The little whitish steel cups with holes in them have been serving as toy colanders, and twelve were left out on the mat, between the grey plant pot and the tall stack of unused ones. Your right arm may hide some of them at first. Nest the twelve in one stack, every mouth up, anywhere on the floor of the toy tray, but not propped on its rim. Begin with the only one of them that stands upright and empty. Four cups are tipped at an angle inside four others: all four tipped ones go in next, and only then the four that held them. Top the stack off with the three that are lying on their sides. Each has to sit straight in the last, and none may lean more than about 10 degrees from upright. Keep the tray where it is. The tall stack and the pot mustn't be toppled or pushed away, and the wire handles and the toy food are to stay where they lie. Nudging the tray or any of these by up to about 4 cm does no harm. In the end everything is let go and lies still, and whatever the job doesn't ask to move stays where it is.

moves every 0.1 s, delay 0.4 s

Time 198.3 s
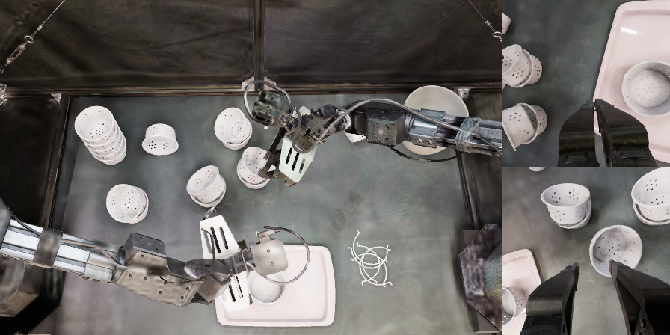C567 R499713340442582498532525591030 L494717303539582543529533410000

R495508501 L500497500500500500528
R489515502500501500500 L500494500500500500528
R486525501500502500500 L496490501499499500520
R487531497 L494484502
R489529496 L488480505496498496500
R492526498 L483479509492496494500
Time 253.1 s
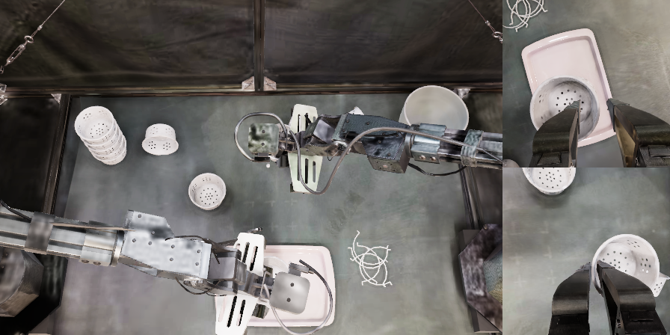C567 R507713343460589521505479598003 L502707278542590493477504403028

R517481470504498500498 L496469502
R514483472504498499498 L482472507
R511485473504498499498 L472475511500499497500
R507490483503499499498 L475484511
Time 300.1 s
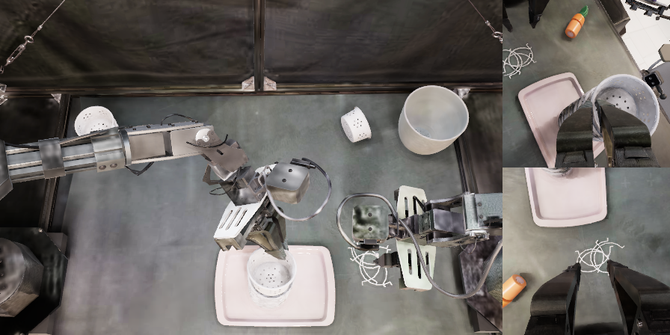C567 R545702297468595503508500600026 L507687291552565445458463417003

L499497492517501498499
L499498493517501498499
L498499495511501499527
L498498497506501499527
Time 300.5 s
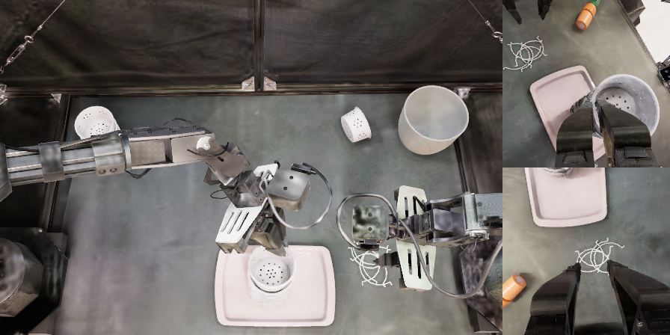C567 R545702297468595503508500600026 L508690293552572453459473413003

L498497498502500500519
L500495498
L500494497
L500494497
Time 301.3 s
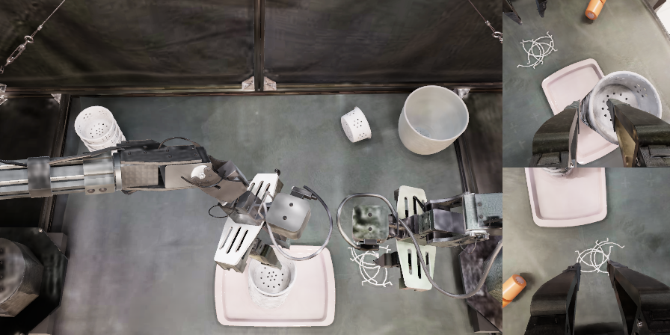C567 R545702297468595503508500600026 L507691291552578465458488410028

L493467502501499499500
L482473499503496502500
L474480495505494505500
L468490490507493507500
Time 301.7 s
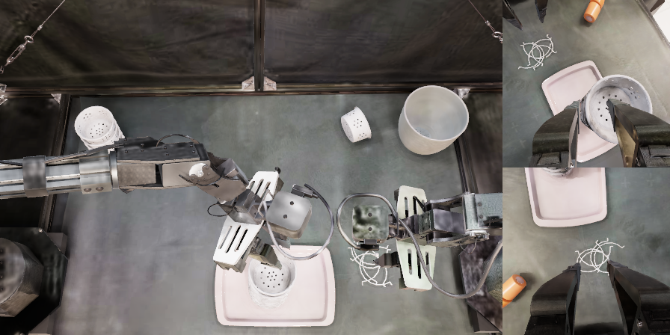C567 R545702297468595503508500600026 L507687291551578465458488410028

L465499486508493508500
L466504488507493508500
L468506489507494508500
L471508492506494508500
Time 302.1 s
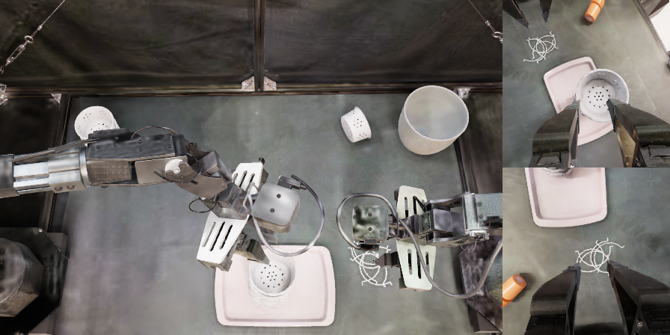C567 R545702297468595503508500600026 L501678290551581471464489407028

L473508492506494508500
L475508492506495507500
L476509493506495507500
L478509494505495507500
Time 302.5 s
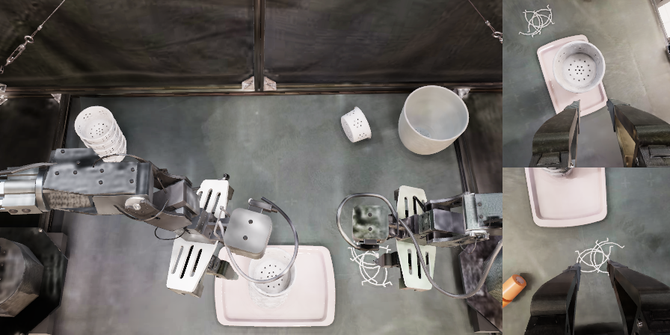C567 R545702297468595503508500600026 L489678285545587481474493404028

L480509495505496506500
L487508497504497505500
L490508498503498503500
L491508499502498503500
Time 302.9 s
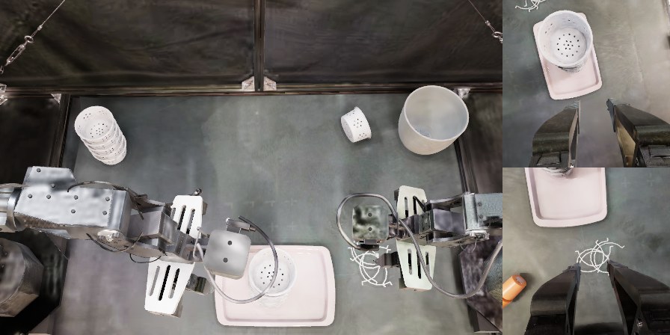C567 R545702297468595503508500600026 L481679281540591489481497402028

L491507499502499503500
L493507500502499503500
L493507499502499502500
L493507499
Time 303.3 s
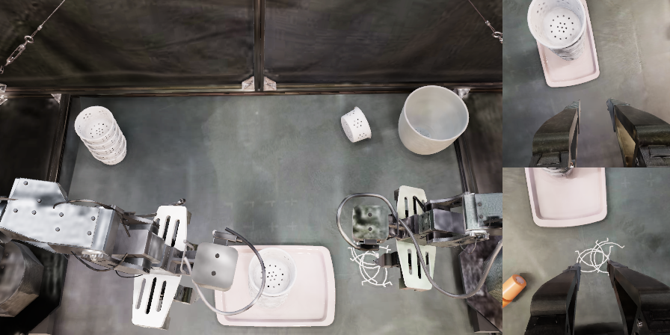C567 R545702297468595503508500600026 L476680279536593493485499401028

L492507499
L495507500
L498506501
L500506501
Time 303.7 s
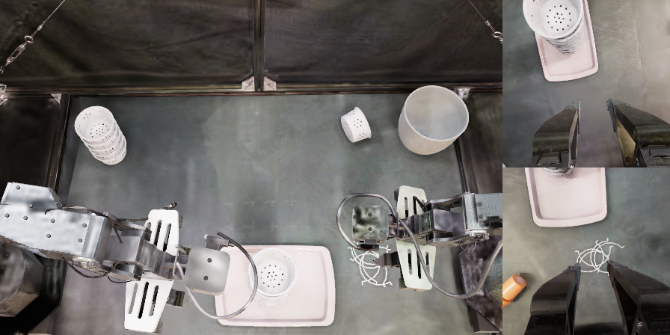C567 R545702297468595503508500600026 L473680278535593495486500401028

L500506501
L500506501
L501506502
L501505501
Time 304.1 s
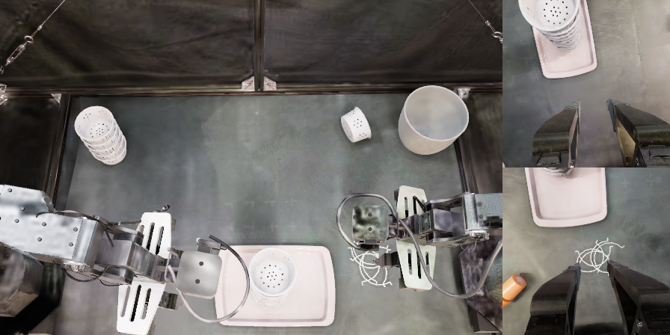C567 R545702297468595503508500600026 L471681278535593495486500401028

L501505501
L501504500
L501503500
hold
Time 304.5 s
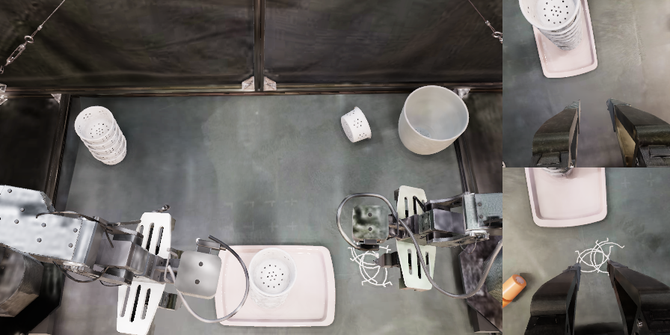C567 R545702297468595503508500600026 L471681278535593495486500401028

hold
hold
hold
R500499504499500500532
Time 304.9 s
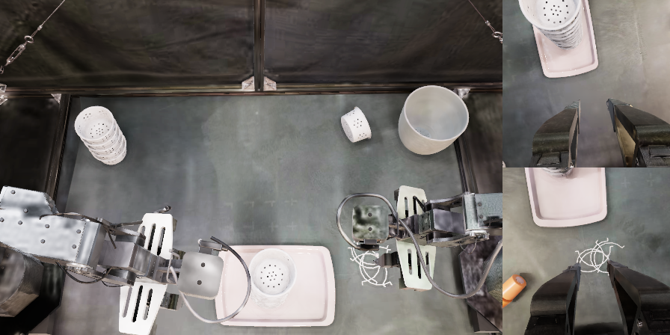C567 R545702297468595503508500600026 L471682278534594496486501401028

R500498508499501500532
R500497522499505499520
R499496533499508498500
R499497541498514496500
R500497543498517494500
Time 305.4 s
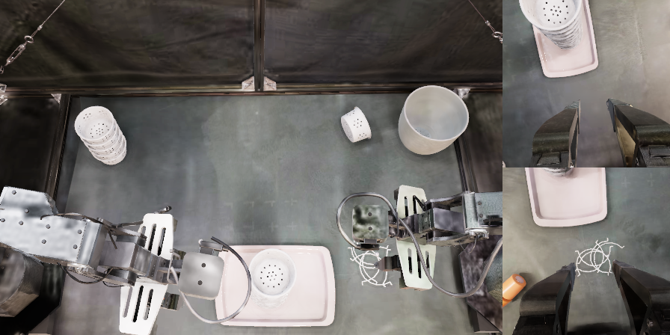C567 R545702297468595502508500600045 L471682278534594496486501401028

R500497529499512496500
R499498529499513496500
R498498533498516495500
R499498527499513496500
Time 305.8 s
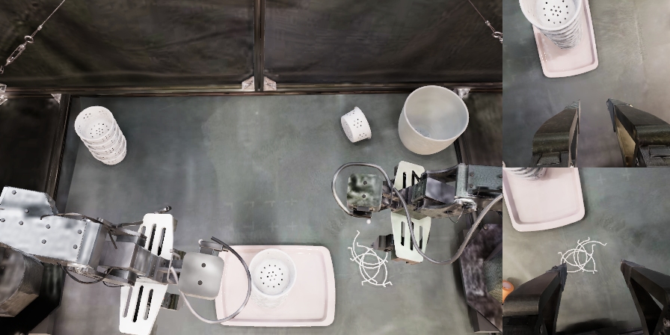C567 R546701309472596505519501598056 L471682278534594496486501401028

R500498530499514496500
R499498533499516495500
R500499528499513496500
R501499530499514496500
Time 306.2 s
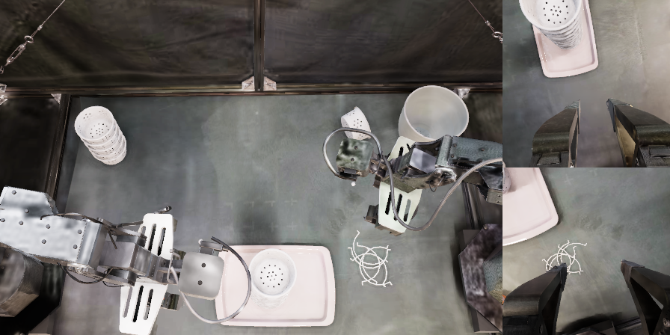C567 R546701319479598507536501593056 L471682278534594496486501401028

R500498534498516495500
R500498527499512496500
R500498528499512497500
R499499530499514496500
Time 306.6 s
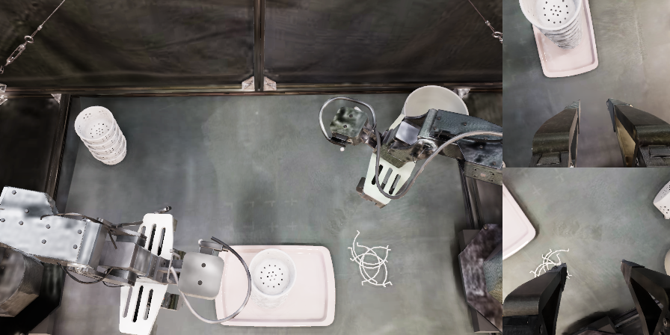C567 R546702329486599509551499586056 L471682278534594496486501401028

R500500535499516495500
R501499537499517495500
R500500534499516495500
R501500532500515496500
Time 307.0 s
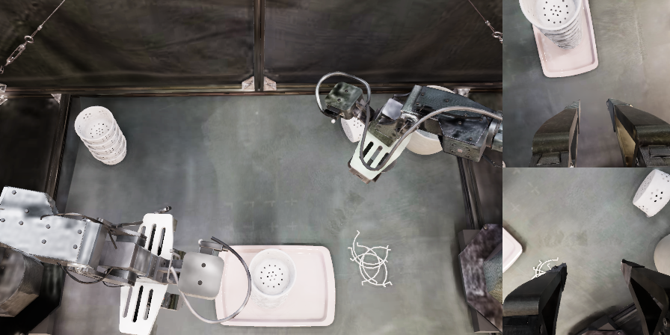C567 R546702338494599508564498577056 L471682278534594496486501401028

R501501529500513496500
R500500528500512496500
R500501526500511497500
R500502524500511497500
